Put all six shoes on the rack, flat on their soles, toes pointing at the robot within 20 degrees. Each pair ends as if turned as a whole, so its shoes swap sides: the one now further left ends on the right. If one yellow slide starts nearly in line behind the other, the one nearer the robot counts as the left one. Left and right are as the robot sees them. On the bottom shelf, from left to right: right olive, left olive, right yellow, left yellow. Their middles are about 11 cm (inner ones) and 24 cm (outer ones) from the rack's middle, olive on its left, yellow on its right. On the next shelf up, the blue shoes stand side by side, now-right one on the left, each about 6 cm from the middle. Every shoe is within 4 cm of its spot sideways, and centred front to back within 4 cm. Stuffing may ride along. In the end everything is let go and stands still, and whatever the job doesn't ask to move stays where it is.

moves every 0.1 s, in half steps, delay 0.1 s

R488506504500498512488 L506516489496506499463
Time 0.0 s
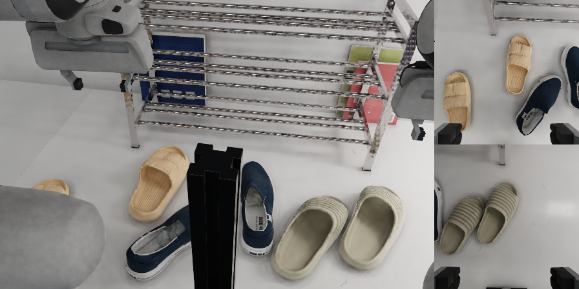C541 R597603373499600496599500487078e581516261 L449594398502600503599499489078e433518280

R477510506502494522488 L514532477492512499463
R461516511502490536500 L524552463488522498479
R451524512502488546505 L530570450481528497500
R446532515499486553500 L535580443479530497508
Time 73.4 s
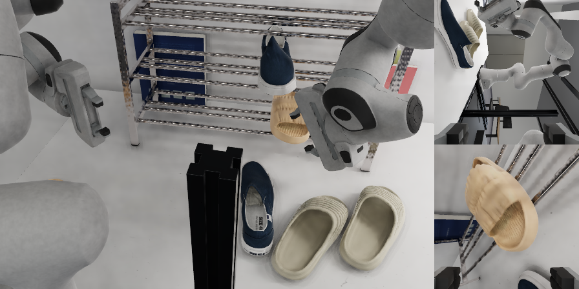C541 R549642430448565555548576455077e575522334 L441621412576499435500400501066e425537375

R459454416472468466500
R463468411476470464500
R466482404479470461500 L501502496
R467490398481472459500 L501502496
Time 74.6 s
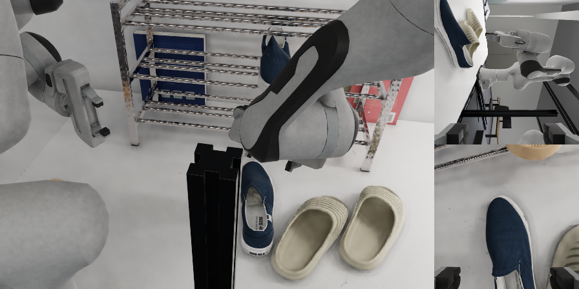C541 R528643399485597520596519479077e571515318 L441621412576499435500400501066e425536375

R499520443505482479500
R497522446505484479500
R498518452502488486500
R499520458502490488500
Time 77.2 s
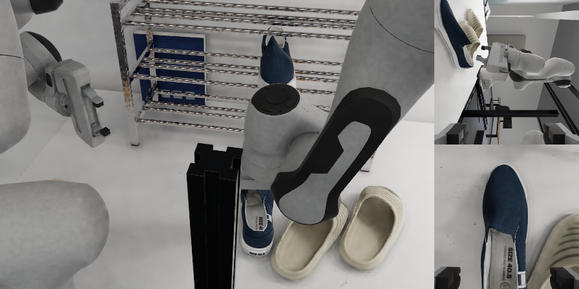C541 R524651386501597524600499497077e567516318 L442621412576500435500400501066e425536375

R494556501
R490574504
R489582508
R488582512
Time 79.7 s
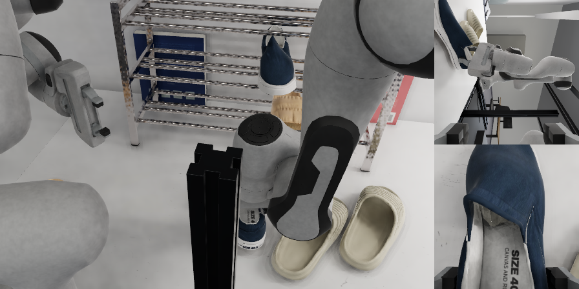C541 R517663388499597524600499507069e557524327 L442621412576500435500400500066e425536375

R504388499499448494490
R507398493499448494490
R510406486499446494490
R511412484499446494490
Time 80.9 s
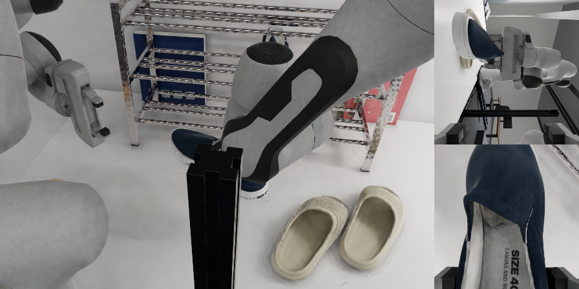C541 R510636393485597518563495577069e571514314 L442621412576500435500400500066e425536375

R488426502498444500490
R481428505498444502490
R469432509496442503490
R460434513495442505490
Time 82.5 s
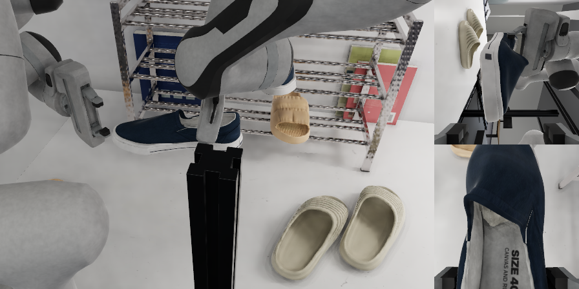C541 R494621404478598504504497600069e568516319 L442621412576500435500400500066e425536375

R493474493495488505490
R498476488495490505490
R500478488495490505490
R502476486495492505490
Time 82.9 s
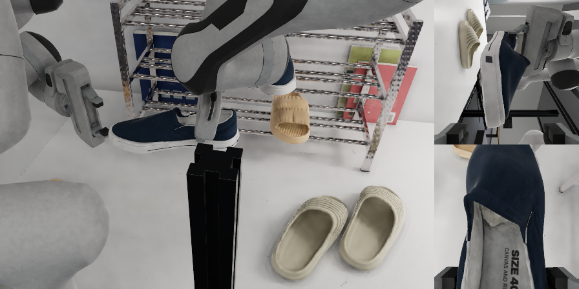C541 R493621405478598503502497600069e567517320 L442621412576500435500400500066e425536375

R500476486495492505490
R502476488495494505490
R504480489498496502490
R506484489
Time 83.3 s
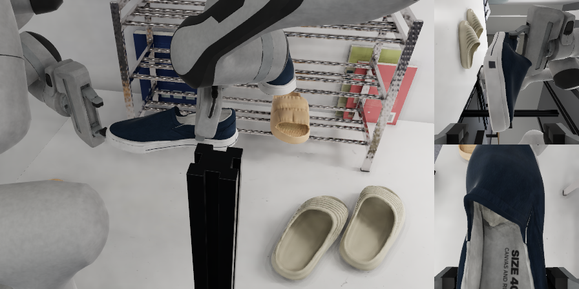C541 R492619405476597500499500600069e568516320 L442621412576500435500400500066e425536375

R506488489
R505494491
R507500491
R507506493
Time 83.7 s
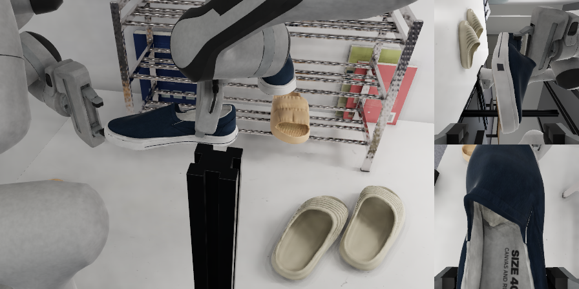C541 R492617404476597500498500600069e568516319 L442621412576500435500400500066e425536375

R505506495
R504504497
hold
hold
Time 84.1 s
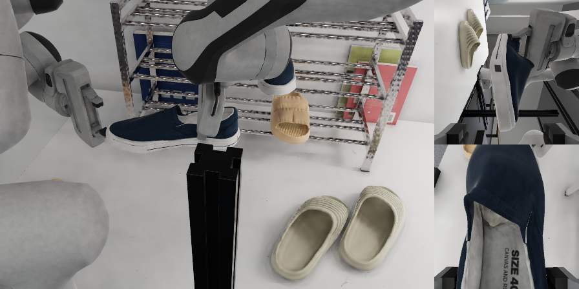C541 R493618403477597499498500600069e569516318 L442621412576500435500400500066e425536375

R499498504
R499500504
R499500504
hold
hold
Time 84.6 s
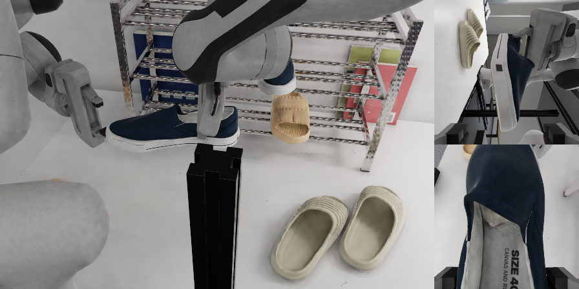C541 R493618403476597500498500600069e569516318 L442621412576500435500400500066e426536375

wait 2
L515500491500502498500
L529500481
L540500471
L545498466
L543498466500500500500
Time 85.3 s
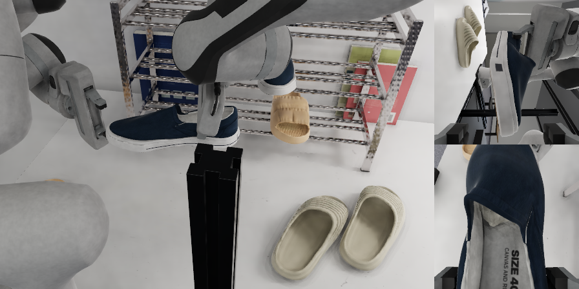C541 R493618403476597500498499600069e569516318 L445621409574498433499400502066e427535374

L534496476
L529496481
L524498484
L524498486
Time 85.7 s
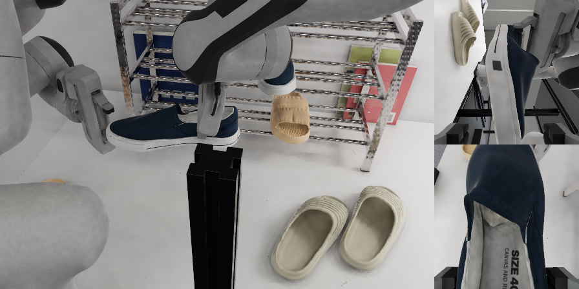C541 R493618403476597500498499600069e569516318 L449621406573498432499400502066e429533373

L524498486
L524498488
L526498487
L525498492
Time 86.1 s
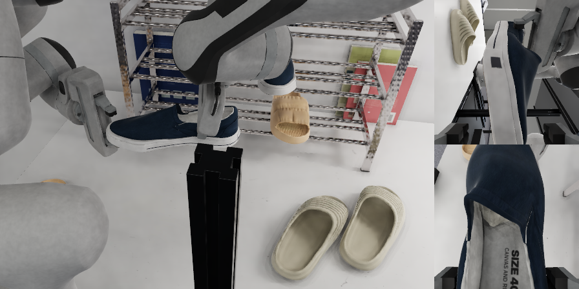C541 R493618404476597500498499600069e569516318 L451621403573498432499400502066e430532371

L519498495
L516498499502494500500
L512498502502494500500
L513498504502494500500
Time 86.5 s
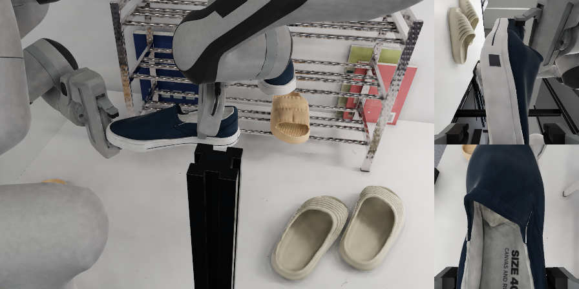C541 R493618404476597500498499600069e569516318 L452621402573498431499400502066e430531370

L513498504502494500500
L511498504502494500500
L509498503500494500460
L502498502500496500460
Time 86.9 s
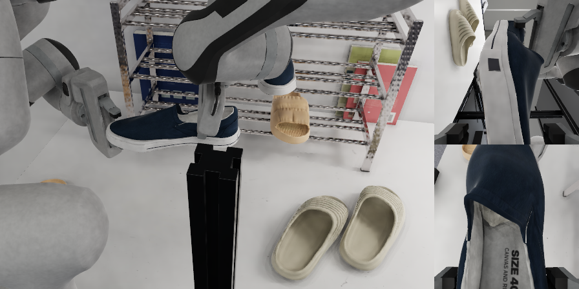C541 R493618404476597500499499600069e569516318 L453621403574499433499400500049e430531370

L500498502498498500460
L498500502498498500468
L499500504498498500467
L499500504498498500467
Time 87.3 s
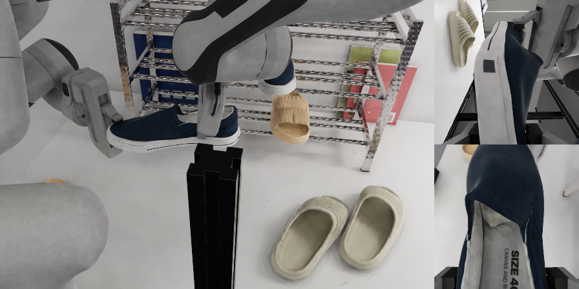C541 R493618403476597500498499600069e569516318 L453621402574499433499400500034e430530370

hold
hold
hold
hold
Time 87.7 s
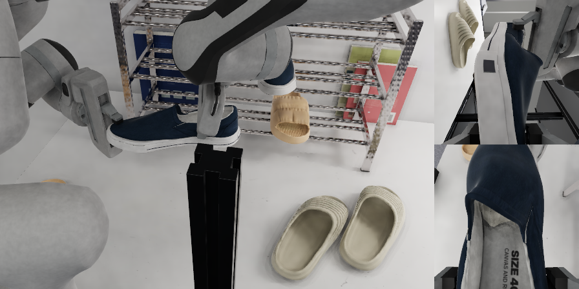C541 R493618404476597500499499600069e569516318 L453621403575498434498400501034e430530370

R498502500498500500514
R498502500498500500510
R498502500498500500510
R498502500498498500505
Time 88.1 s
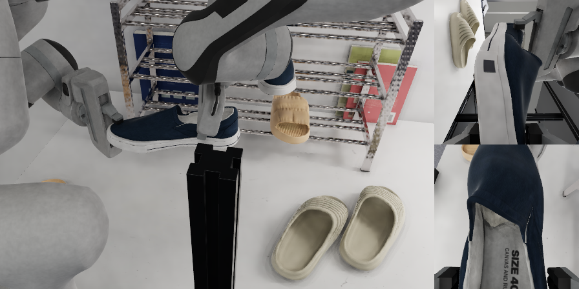C541 R493618404476597500499499600078e569516318 L453621403575500434501400501034e430530370

L500494498
L502494498
L502494498
R502472498 L502494498
R501442496 L502494498
R502444498 L500496498
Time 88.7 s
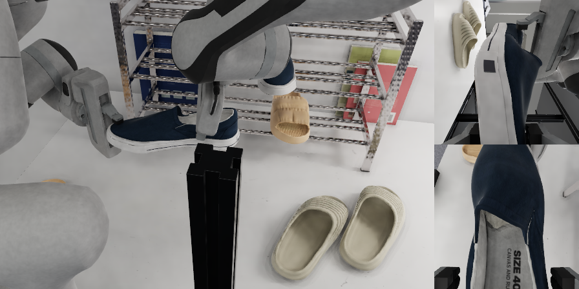C541 R492616404476597499498500600078e569515318 L453621403575499434500400502034e430530370

R519428493502510498500
R538418487501522494500
R542434485501520494500
R558440482502530488500
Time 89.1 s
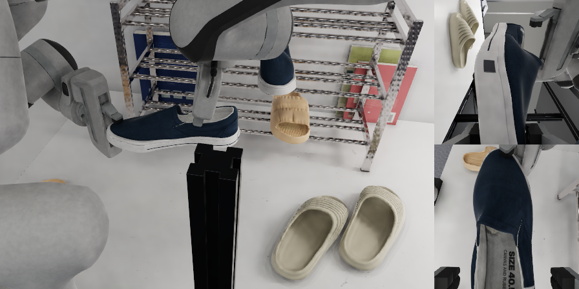C541 R493607404475597500505502600078e571514315 L453621403575498434499400501034e430530370

R574452481503538483500
R588464479503548481500 L509492503504490501490
R598470478501552482500 L517484507508478501490
R601480473501552480500 L526476510514464502490
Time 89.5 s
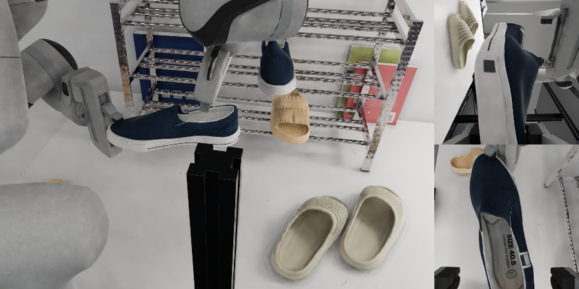C541 R500601404481598503526502596078e574512309 L454620404577498436497400500034e430529368

R600488469501554480500 L532468507517454507490
R596506466499554480500 L533464503520446509490
R591518462499554482500 L534458498518444511490
R586536459497554482500 L536460498516442513490
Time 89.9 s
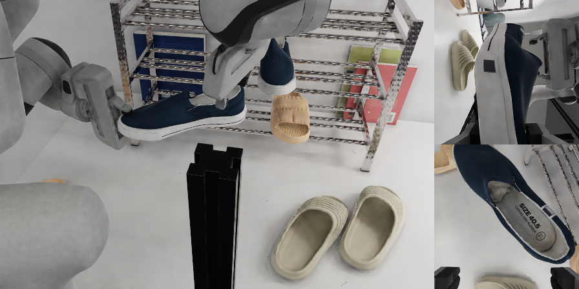C541 R511601402489599504552503585078e577511305 L459617408589502455497400491034e430524362

R584548457497554482500 L536464500514442514490
R581560454495552483500 L539472506513442514490
R577566451495552483500 L540478509511442514490
R573566451495552485460 L545486517509442515490
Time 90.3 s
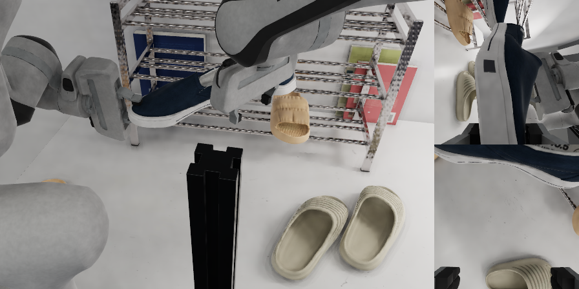C541 R520609397496600499574504568078e578511303 L465613412598508482505402482034e431517349

R571566452495554485460 L550490522509444515490
R567560452498552486474 L556494529506444513490
R565556453498552486500 L559498535506444511490
R563554453496552488510 L559502539505446507490
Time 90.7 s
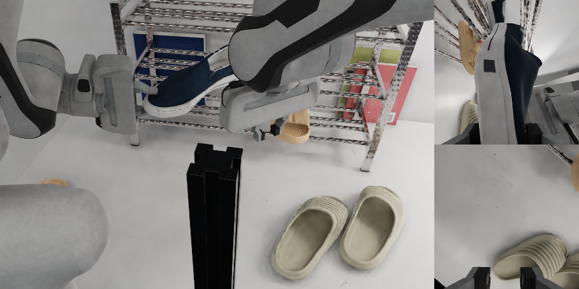C541 R527619391500600492590503544037e579511304 L473612419599512511514403480034e434513339

R563552453496552488500 L558506541507448505490
R561550453494554491500 L556510543507452503490
R557552452495554493500 L554514546504456501490
R555552452493554495500 L554512546500460500490
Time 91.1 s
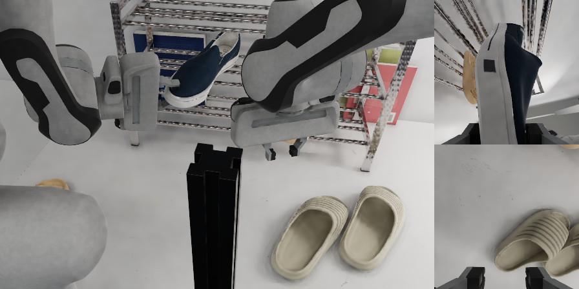C541 R535627386502599486598500519035e579511304 L483612427593509536517403481034e438512336

R553554451493554497500 L555514548496464499490
R553556453493556497500 L557516549491468495490
R553558453491556497500 L562520553488472492490
R553560453491556497500 L565520558486478488490
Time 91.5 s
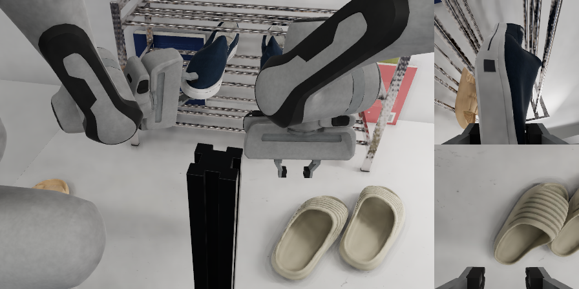C541 R541634379499598479600499491035e580511304 L492612434585505552515402485034e441513338

R553562455492556499500 L569520563483482485490
R554564457490556500500 L570520565481484481490
R554564457490556500500 L572522565480484479490
R554564457490556500500 L559528559483488483490
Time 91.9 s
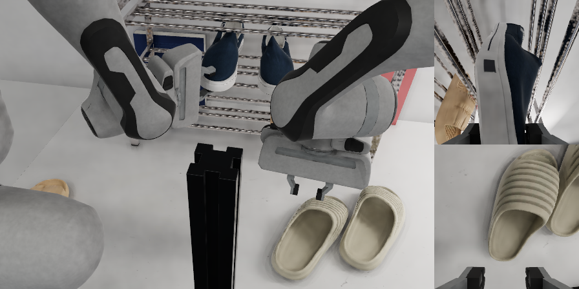C541 R547642373491596474593499464035e580511306 L502612441580499560505400492034e445515344

R554564457490556500500 L547532553486492486490
R552564457490554502500 L527536542488496492490
R550562457490552502500 L514536534491496495490
R539546467494536499500 L508526523493498497490
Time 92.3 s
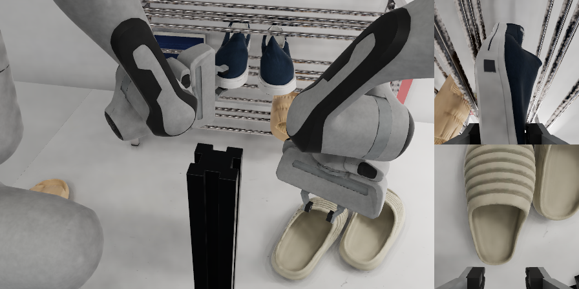C541 R552650368481594472580498439035e580511309 L508616447578497562500400496034e448518351

R529530477497520496500 L505516515494498499490
R518516487501510496500 L504508510
R512508490503506495500 L503504508
R511506490 L503504506496500499525
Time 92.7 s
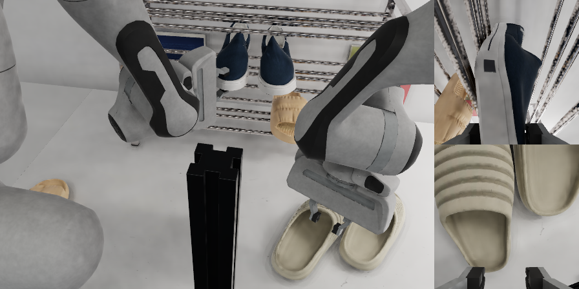C541 R554653367479593471575497434035e580512311 L508617448578497563500400496034e448519353

R512506490 L503504506496500499525
R510506488 L503506504496500501524
R507504491 L502508502496500501506
R503500493 L500514498
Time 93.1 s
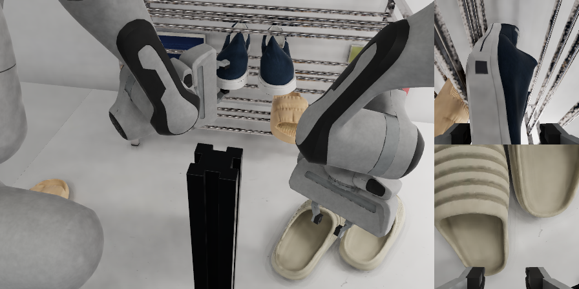C541 R556654366480594472574496432035e580512311 L508616449578496563499400496056e448519353

L499514496
R500494500 L500514498
R500494502 L500510498
R500494502 L486504488
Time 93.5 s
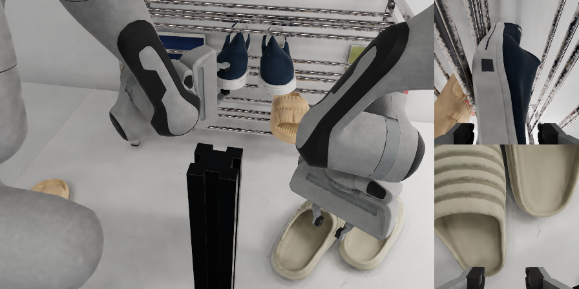C541 R556654365480594473574496432035e580512311 L508618449578498563499400498056e448520354

R500494502 L472498478
R500494500 L460492468
R500496500 L453488459
L452480453
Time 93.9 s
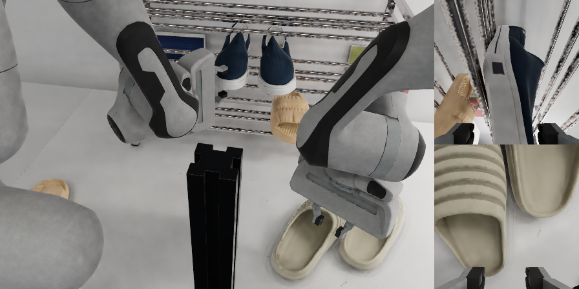C541 R556654366480594473573496432035e580512311 L506620448577500564500400499056e448519353

L460472454
L466466455
L470464456504506497500
L471466460504506497500
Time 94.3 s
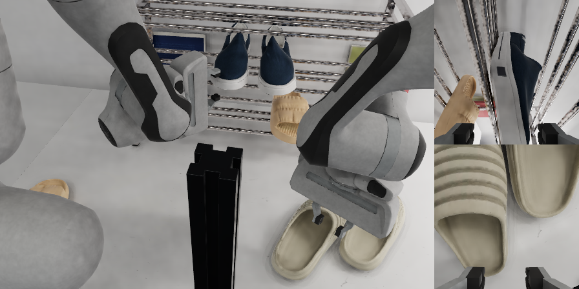C541 R556654366480594473573496432035e580512310 L502619445576500565501400500056e447518351

L471468460504506497500
L471468462504506497500
L471470462504506497500
L474470464504506497500
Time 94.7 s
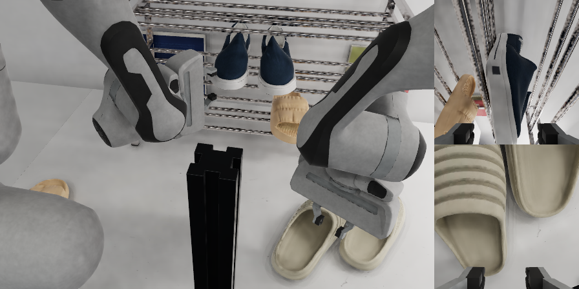C541 R556654365480594473573496432035e580512310 L500617443576500565500400500056e446517348

L478474467504506499500
L483476468504506499500
L485478472504506499500
L486480474504506497500
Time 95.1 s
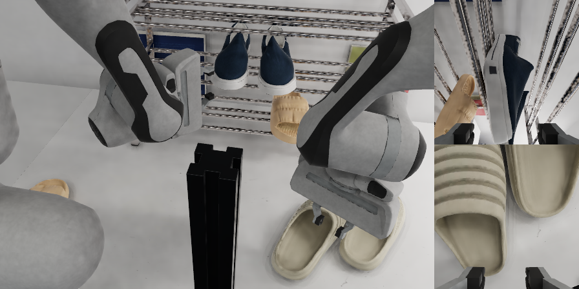C541 R556654365480594473573496432035e580512310 L499616442576500565500400500056e445516346

L486482476504506497500
L486482476504506499500
L486482478
L489486484
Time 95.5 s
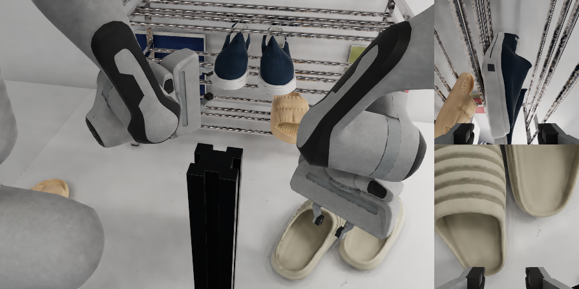C541 R556654365480594473573496432035e580512310 L498615440577500563500400499056e445515345

L496490490
L499496496
hold
L503504504
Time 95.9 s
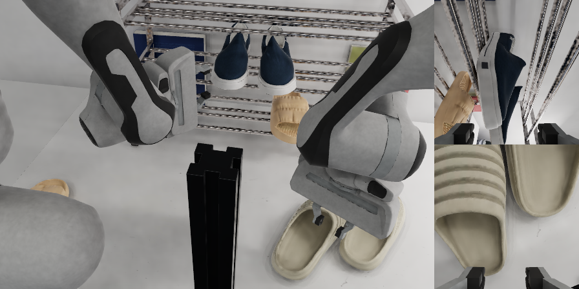C541 R556654365480594473573496432035e580512310 L497613439578499563500400498056e444514342

L503506506
L503506506
L503506506
L503506506
L503506506
L503506506
L503506506
R501520504 L499508494496512503492
R503540506 L493510483495524507492
R503564508 L485510472493536509500
R506588511 L477508469492542513505
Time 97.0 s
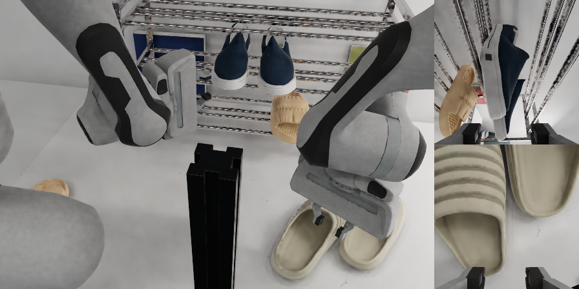C541 R556655365480594473574496433035e580512313 L497615435584503554503400500048e443514343

R506594513 L474504466492544513500
R505592515 L474502464494546515500
R499578520 L478500463495546517500
R498564525 L477500461497546517500
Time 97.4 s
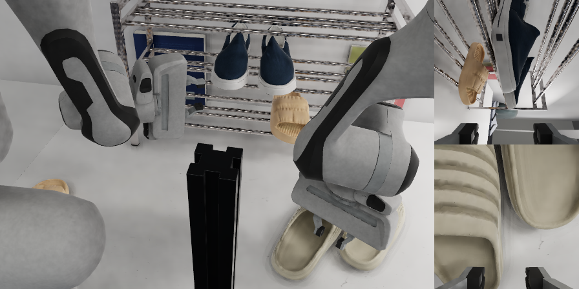C541 R558664365481594473574495433035e578515321 L493617428595512530512401503048e441514343

R498548523 L480498463499546516500
R497536521 L480496463499548516500
R497528517 L480496463501548518500
R496524515 L480498465501548518500
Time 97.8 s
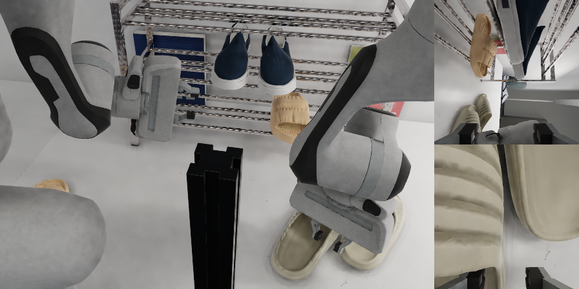C541 R558667366481594472574495433035e577517326 L490619420598522503522402501048e439514343

R498522512 L482498465503548518500
R498524512 L482498465503548516500
R500522510500500502465 L484500462505548515500
R499520508498500502465 L484500462507548515500
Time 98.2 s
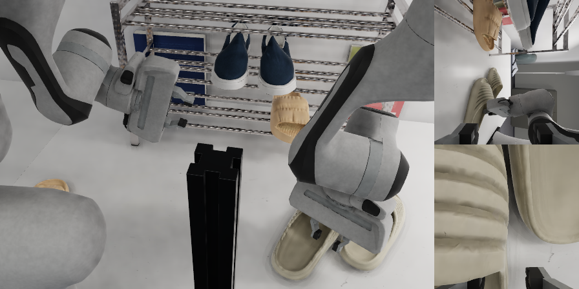C541 R557668367480594473574496433019e576518327 L486619412592531478531405493048e439514343

R501514504498500500481 L486500464507548515500
R500508502500500500494 L488500465509546515500
R500508502500500500494 L497498482508532509500
R500508502500500500494 L505496495507520505500
